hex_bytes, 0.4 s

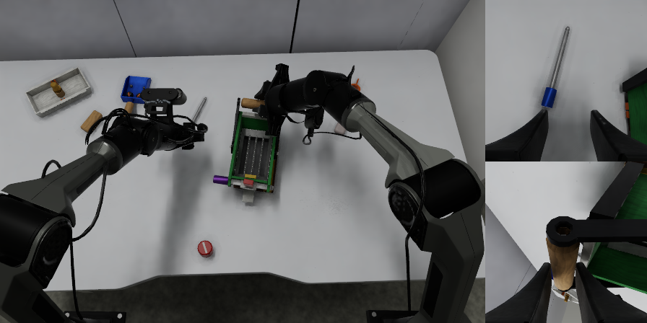R 34 730 454, -45 80 39, -16 36 -92, 22. L -136 768 399, 26 86 45, 97 -22 -14, 42. Camera 853, -1 92 40, 100 1 0

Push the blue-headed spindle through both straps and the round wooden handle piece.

800800800800800800FFF7D678D87085E8029A6960
